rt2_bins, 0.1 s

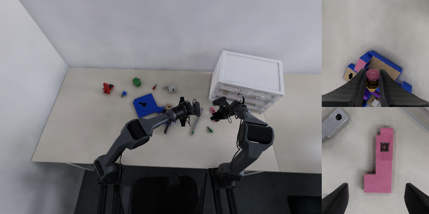R 339 -317 54, 23 11 -97, 41 -91 -1, 65. L 333 -83 99, 35 2 -94, -93 -6 -35, 15. Camera -93 13 992, 46 2 -89, 3 -100 -1

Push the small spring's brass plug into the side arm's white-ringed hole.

0 128 128 128 128 128 128 84 127 129 120 136 129 119 255
